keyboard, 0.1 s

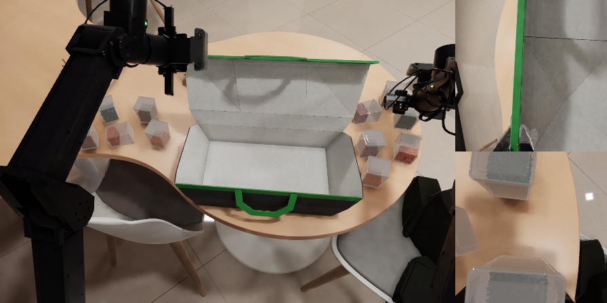R 456 620 549, 11 88 46, 97 -1 -22, 49. L -94 434 567, 57 58 58, -7 74 -67, 5. Camera 704, -3 82 57, 100 4 0

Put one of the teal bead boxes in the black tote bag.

R> a14 r16 s14 i2 q1 l1 x14 L> x5
